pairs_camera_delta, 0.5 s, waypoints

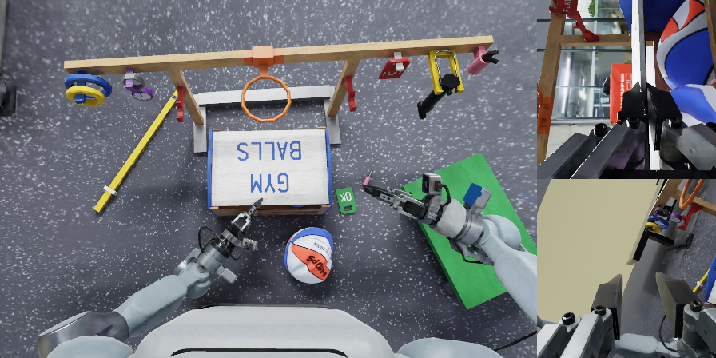R 215 22 787, -94 -35 0, 8 -20 98, 30. L -23 65 1074, 63 -76 18, 1 23 97, 5. Camera 1213, -1 -24 -97

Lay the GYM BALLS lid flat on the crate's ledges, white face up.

R: position x=-6 y=+8 z=+34 rotation rx=+5.5 ry=+4.7 rz=-5.3 grip=+40 | L: position x=+0 y=+0 z=+1 rotation rx=+0.2 ry=-0.3 rz=+0.1 grip=+21
